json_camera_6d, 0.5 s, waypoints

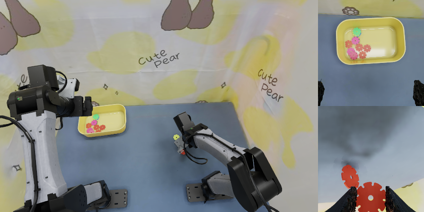R 180 138 855, 31 8 95, -63 -73 27, 31. L -300 10 632, -3 8 100, 100 -7 3, 94. Camera 841, 0 -56 -83
{"right": {"position": [0.180, 0.138, 0.855], "rotation": [-0.713, 0.678, 0.181, -0.627, -0.731, 0.269], "gripper": 0.031}, "left": {"position": [-0.300, 0.010, 0.632], "rotation": [-0.070, -0.994, 0.083, 0.997, -0.068, 0.033], "gripper": 0.094}}

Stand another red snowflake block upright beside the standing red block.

{"right": {"position": [0.182, 0.154, 0.867], "rotation": [-0.691, 0.706, 0.155, -0.631, -0.694, 0.347], "gripper": 0.027}, "left": {"position": [-0.300, 0.010, 0.632], "rotation": [-0.071, -0.994, 0.082, 0.997, -0.068, 0.032], "gripper": 0.094}}
